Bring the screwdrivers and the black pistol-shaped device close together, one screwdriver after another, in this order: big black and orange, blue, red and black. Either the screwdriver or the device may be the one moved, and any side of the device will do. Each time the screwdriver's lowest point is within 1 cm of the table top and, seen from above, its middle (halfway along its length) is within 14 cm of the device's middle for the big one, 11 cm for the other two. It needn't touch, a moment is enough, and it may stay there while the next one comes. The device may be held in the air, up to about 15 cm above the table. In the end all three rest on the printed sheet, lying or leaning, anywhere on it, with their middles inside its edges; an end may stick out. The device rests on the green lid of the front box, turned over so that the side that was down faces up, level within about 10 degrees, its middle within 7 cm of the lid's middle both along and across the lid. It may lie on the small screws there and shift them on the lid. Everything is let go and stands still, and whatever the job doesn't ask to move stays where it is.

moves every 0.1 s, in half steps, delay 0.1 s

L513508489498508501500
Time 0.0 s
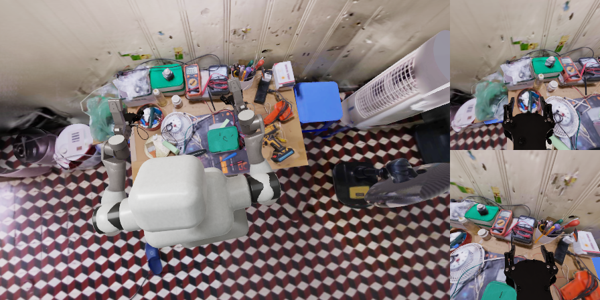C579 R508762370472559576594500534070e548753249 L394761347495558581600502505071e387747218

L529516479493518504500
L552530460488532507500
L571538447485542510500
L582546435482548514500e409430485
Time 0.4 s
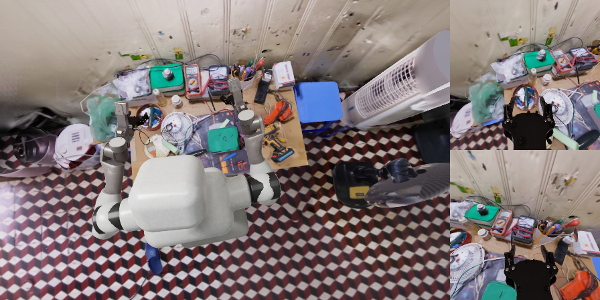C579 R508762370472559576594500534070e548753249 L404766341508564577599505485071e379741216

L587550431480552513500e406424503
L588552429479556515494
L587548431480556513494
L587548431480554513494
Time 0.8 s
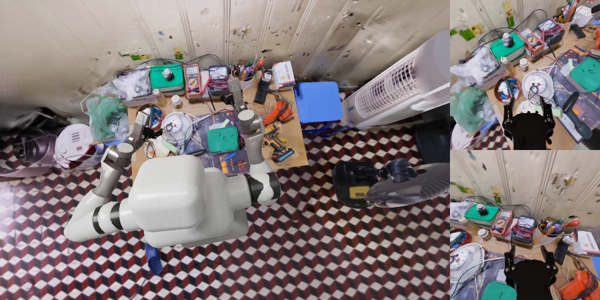C579 R508762370472559576594500534070e548753249 L422776327529575559585509448066e364730218

L586548430482554514500
L587548431482554514500
L585548432480554513500
L588550437480554513500e502500592
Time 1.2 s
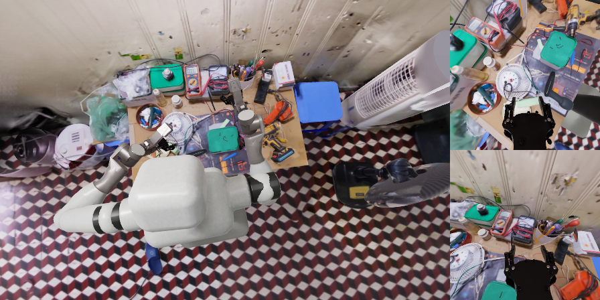C579 R508762370472559576594500534070e548753249 L440787312539585534558506419064e360726230

L589554441482552512500
L577566461487538509495
L566578479492524506495
L545568494495512503500
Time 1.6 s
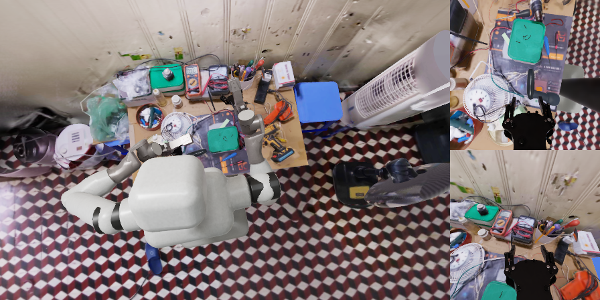C579 R508762370472559576594500534070e548753249 L455800304540590515534501406060e364729244

L529554500
L512528503
L505510497
hold
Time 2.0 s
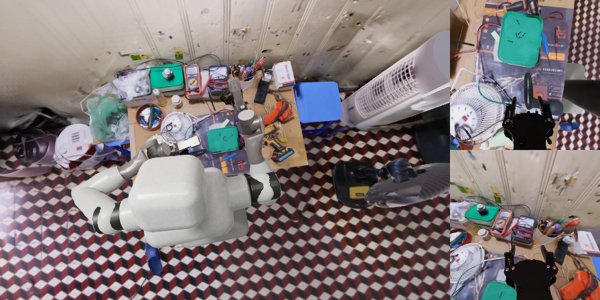C579 R508762370472559576594500534070e548753249 L459806304540591513532500405059e368733247

hold
L505506497
L509510496
L509512496
L509512496
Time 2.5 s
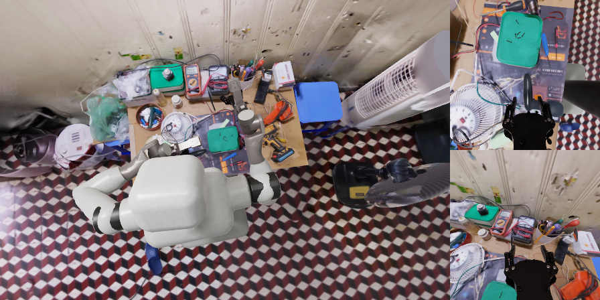C579 R508762370472559576594500534070e548753249 L460807303540591513532500405059e369733247

L507512496
L507512496
L507514498
L508514500
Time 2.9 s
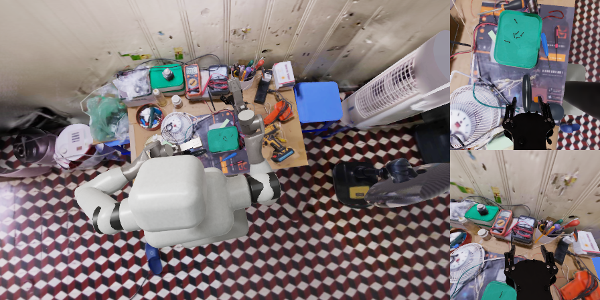C579 R508762370472559576594500534070e548753249 L461810303540591513532500405059e370735248

L506514500
L506514502
L506514502
L506512500
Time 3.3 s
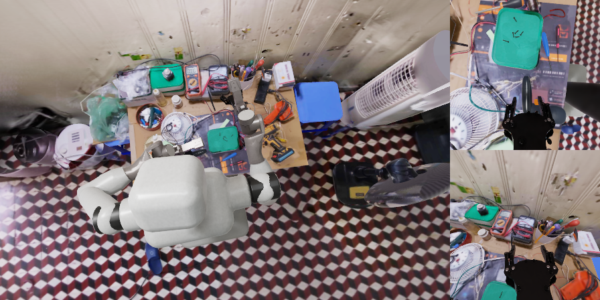C579 R508762370472559576594500534070e548753249 L463812304540591513532500405059e372736248

L506512500
L506514500
L506514502
L506514500e504498509
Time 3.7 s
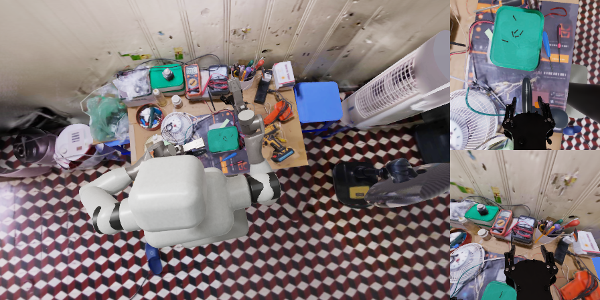C579 R508762370472559576594500534070e548753249 L464814304540591513532500405059e373737249

L506514502e503498511
L504512501
L506512502
L506512502
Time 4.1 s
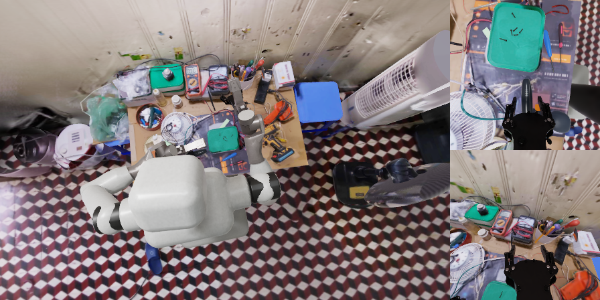C579 R508762370472559576594500534070e548753249 L465817304540591513532500405059e374737250

L506512502
L504510501
L504510499
L504508499
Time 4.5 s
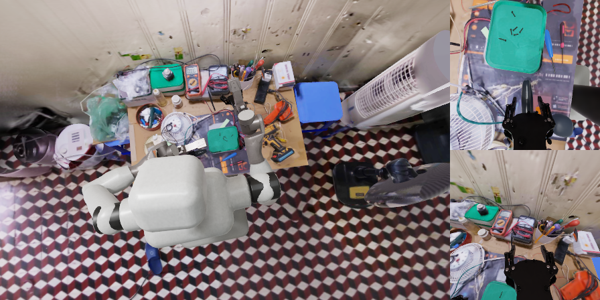C579 R508762370472559576594500534070e548753249 L466819304540591513532500405059e375738250

L504508499
L504508501
L504510501
L504510499
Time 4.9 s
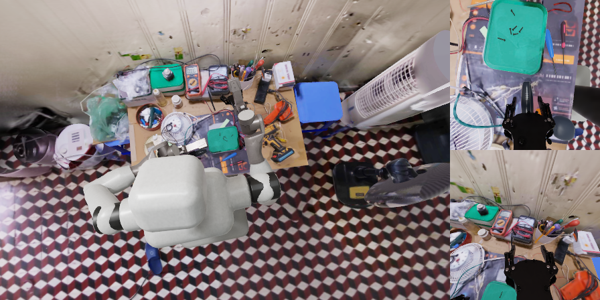C579 R508762370472559576594500534070e548753249 L466820305540591513532500405059e376738251

L504510499
L504508499
L504508501
L504508501
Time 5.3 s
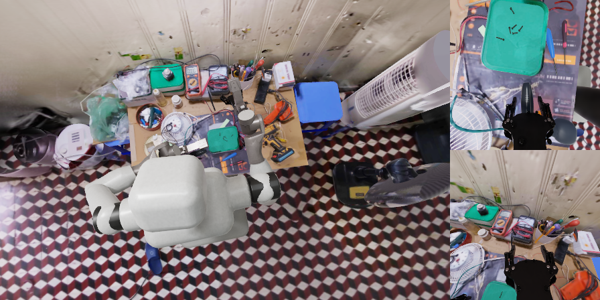C579 R508762370472559576594500534070e548753249 L467822305540591513532500405059e377739251

L502510501
L502510499
L504508499
L504508499
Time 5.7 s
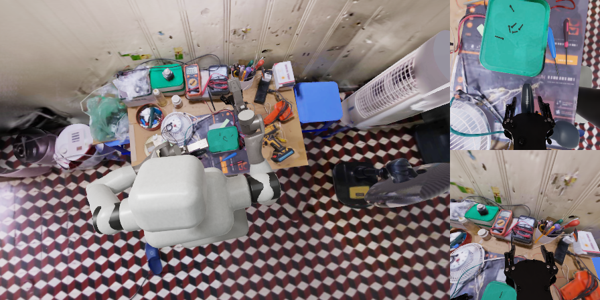C579 R508762370472559576594500534070e548753249 L468823305540591513532500405059e378739251

L500500500
L500500500
hold
hold
L497496497500500500460
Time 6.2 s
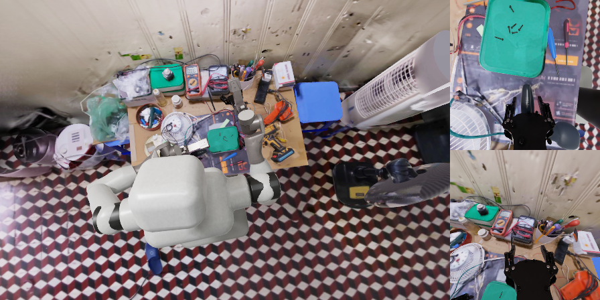C579 R508762370472559576594500534070e548753249 L468823305540590514532500405059e378739251

L493490496500500500460
L494492498500500500460
L498496499500500500467
L502496501500500500467
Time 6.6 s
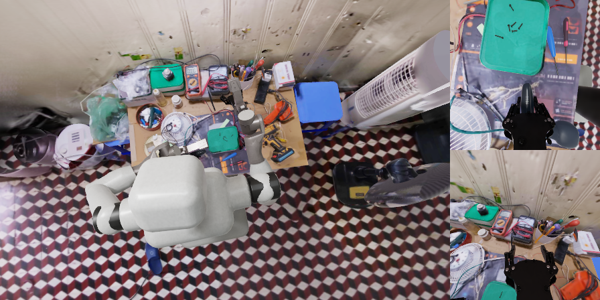C579 R508762370472559576594500534070e548752248 L467823305540591514532500405034e377739251

L502496501500500500467
R497502489497498510500 L502474501
R492504477493494519500 L504452501
R489508456487490532500 L503418505501502496490
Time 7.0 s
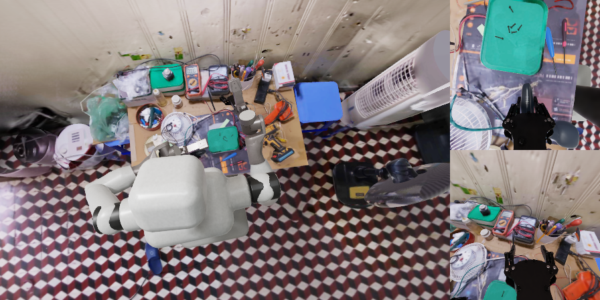C579 R507763367467559573593507537070e549752246 L467819304539591513532500405034e375738251

R487508442482488543500 L503394505
R489512433480486549500 L511384522504502478490
R488514430479484552500e523484448 L522388533507504460490
R491520427476486551500e526482451 L514406545507504450490
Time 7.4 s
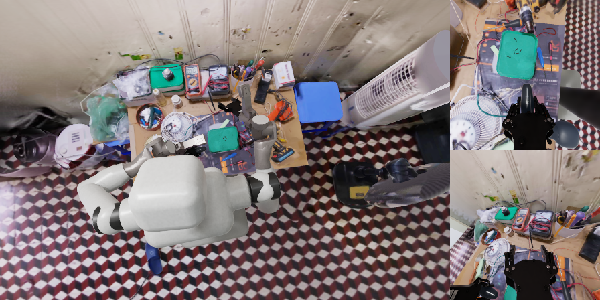C579 R501763354438550560578544544070e550750238 L470797307553584513529496404034e370733250

R493522428476486549500 L518414547508506442490
R489520426477484552500 L514424547506504441490
R489522426476484551500 L514428547506504441490
R489522428476484551495 L518426548506504439490
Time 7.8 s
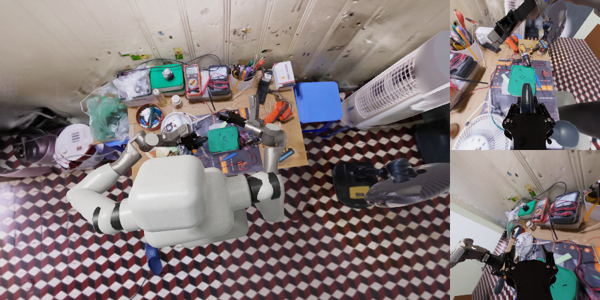C579 R498765339415530544549576543070e555747230 L475779315584552513520490403034e367731247

R487520428477484552495 L520428549504504439490
R485520427476484551500e532484490 L522426548504504439490
R483520425475482553500e534486499 L522426548506504439490
R485522427476482549500 L521430545505504443490
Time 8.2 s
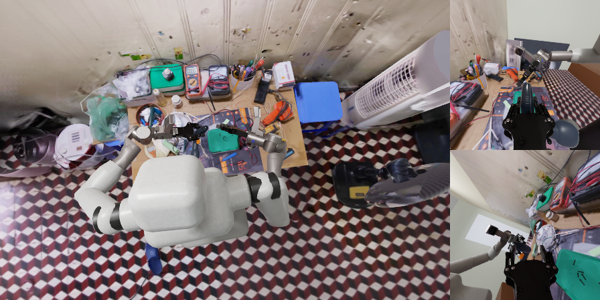C579 R494766325405499530510594534066e558745228 L480763324599510510511487401034e373737249

R485522434477484546500 L521432543505504445490
R488514451484488535500 L517448536503504457490
R490510468489492524500e528494520 L513464528502502471490
R495504486494496513500e527494516 L503480518502500486490
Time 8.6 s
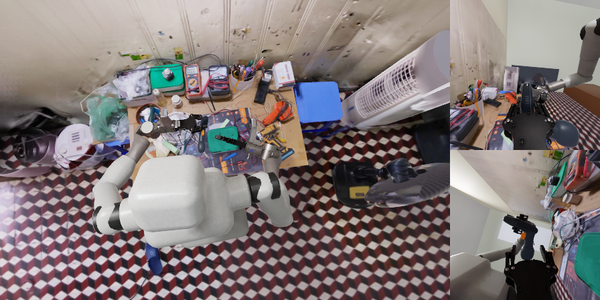C579 R492768315406476524481596523066e561744229 L484752330598479506504487401034e384742254

R496508491 L500492508
L499496504
L499494502
L499494502
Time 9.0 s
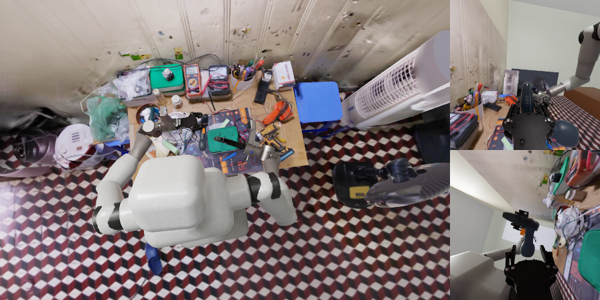C579 R492769314406475523480596521066e563743230 L484752331597478506504488401034e386743255

L499494502
L500496500
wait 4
R481500503
R461500508
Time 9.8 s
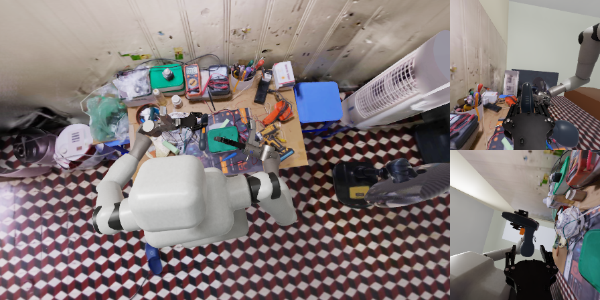C579 R491769314406476523480596521066e562744231 L484751331597477506504488401034e386743255

R437494512499502502500
R423490516499504502500e469516506
R432486514e477512508
R447486510
